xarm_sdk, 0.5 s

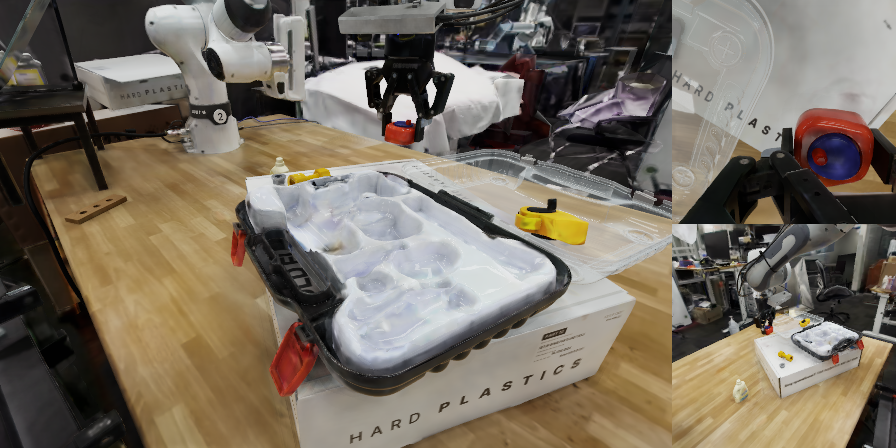R 700 -93 181, 0 -1 -100, -5 100 -1, 53. Camera 196 -368 330, 67 55 -50, 64 -77 0
arm.set_servo_cartesian([700.3, -93.4, 180.5, -179.5, -0.1, -177.2])
arm.set_gripper_position(530)

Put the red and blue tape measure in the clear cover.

arm.set_servo_cartesian([670.7, -164.0, 200.4, -180.0, -0.4, -181.2])
arm.set_gripper_position(129)
